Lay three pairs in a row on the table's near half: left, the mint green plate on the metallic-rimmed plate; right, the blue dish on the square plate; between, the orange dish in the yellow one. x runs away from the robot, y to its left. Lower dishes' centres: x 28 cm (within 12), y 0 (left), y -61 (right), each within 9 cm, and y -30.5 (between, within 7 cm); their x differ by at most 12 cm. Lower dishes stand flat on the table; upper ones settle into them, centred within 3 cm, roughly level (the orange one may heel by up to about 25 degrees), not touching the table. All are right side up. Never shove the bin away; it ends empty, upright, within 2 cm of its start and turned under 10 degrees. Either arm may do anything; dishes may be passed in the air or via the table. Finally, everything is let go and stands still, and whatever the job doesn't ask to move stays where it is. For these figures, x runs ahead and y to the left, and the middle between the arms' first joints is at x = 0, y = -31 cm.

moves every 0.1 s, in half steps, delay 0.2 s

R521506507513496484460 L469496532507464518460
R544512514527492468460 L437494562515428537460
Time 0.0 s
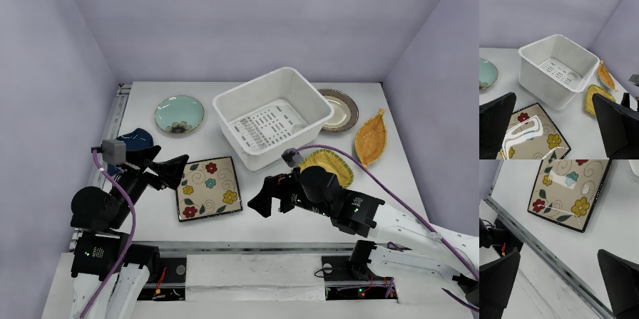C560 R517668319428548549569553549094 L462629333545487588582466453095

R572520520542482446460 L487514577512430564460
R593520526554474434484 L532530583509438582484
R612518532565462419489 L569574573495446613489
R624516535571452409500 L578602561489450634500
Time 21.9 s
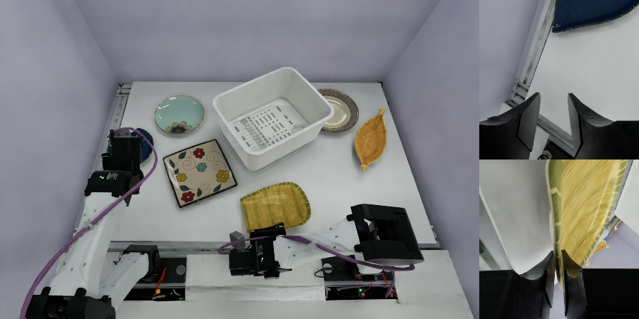C560 R530704308507567574487427567007 L413673335445567551584541537034

R457532510511502526494 L497486503509496499500
R468532499500500522494 L496486505507496499500
R466518499497498518514 L497490503504496500500
R461504499496496516507 L497492503
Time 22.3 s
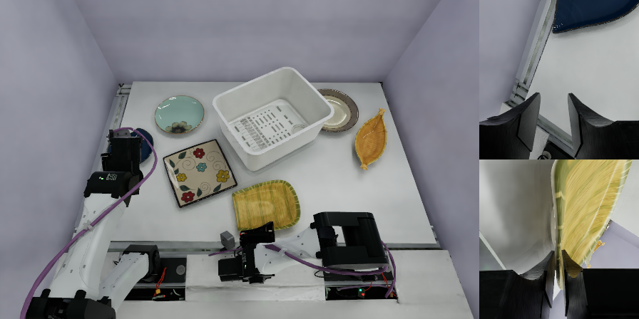C560 R526708310506558581492419558007 L413672335445566552584540538034

R463494506496498514517 L498494504
R461478514502498516509 L498494504
R462472503500502520520 L497494503
R467470490498506525514 L497492503
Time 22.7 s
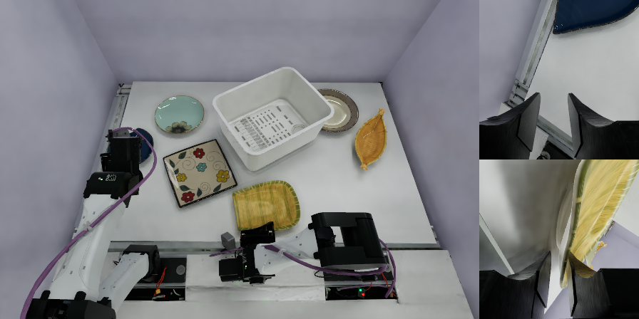C560 R526709310506559580489420559023 L413672335445566552583540538034

R468468469496506524510 L497492503
R467472449494506525500 L497492503
R459454443494502524500 L497494503
R453436447499498523500 L497494503
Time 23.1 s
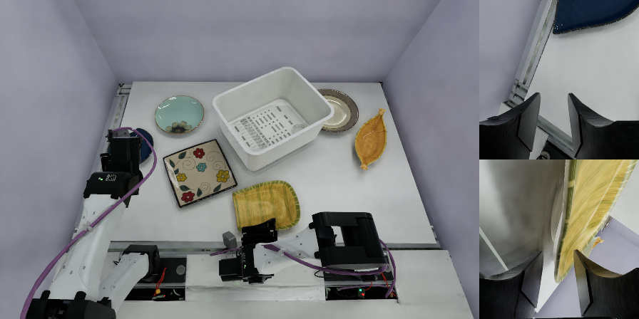C560 R529707308511560579489422561037 L413672335445566552583539538034

R455410472504496521500 L497494503
R462390493509496519500 L497494503
R438368519510486522500 L497494503
R410352538511476524500 L497494503
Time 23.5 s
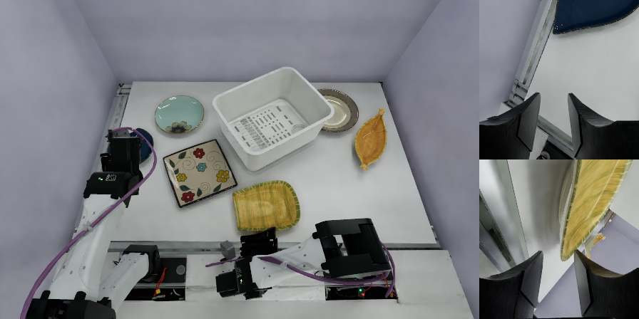C560 R527701302511562578487423563037 L413672335445566552583539538034

R361358561512464533500 L498494504
R329368582512458538500
R310408600511452535500
R298438608508448532500
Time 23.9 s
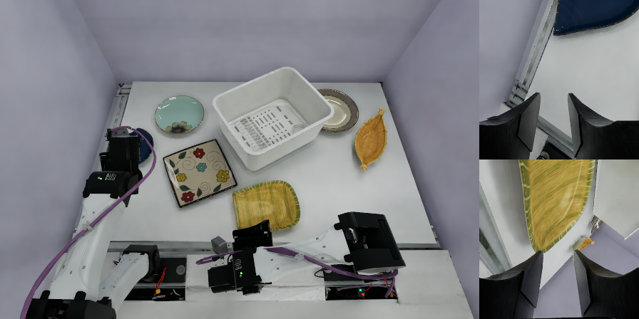C560 R517687306501565576483425564037 L413671335445565552583539539034

R305450611510448528500
R307452612511448526500
R324450603512456527500
R342440596514464530500
